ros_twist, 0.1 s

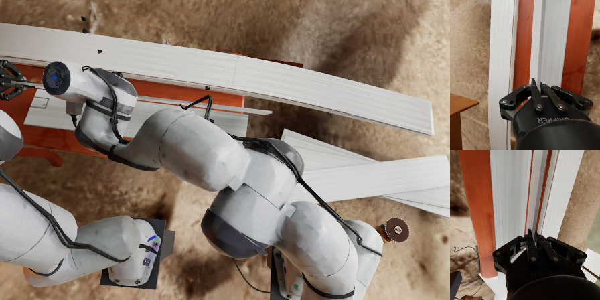R 474 345 208, 39 2 -92, 92 0 39, 9. L 492 692 204, 38 -27 -89, -92 -1 -39, 9. Camera 90 -23 948, 28 2 -96, 8 -100 0

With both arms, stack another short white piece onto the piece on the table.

right_twist: {linear: {x: -0.011, y: 0.037, z: -0.019}, angular: {x: 0.00, y: 0.00, z: 0.00}}
right_gripper: {position: 0.000}
left_twist: {linear: {x: -0.010, y: 0.032, z: -0.020}, angular: {x: 0.00, y: -0.03, z: 0.01}}
left_gripper: {position: 0.000}
